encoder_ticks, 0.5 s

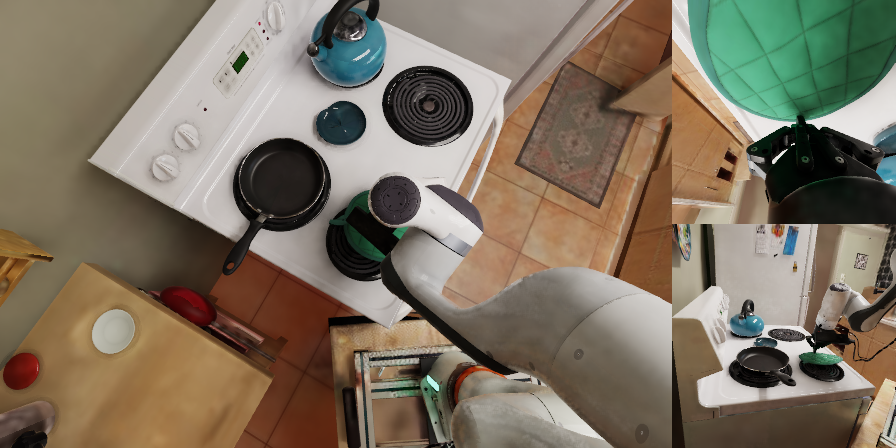R joints -3 -9 24 -151 -35 150 95, 443 120 22, 28 -25 -92, 71 70 2, 0. Camera 225 300 749, 22 -2 -97, -6 -100 1
2017,1941,2318,328,1651,3751,3131,0

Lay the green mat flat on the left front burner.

2017,1938,2332,331,1677,3727,3120,0
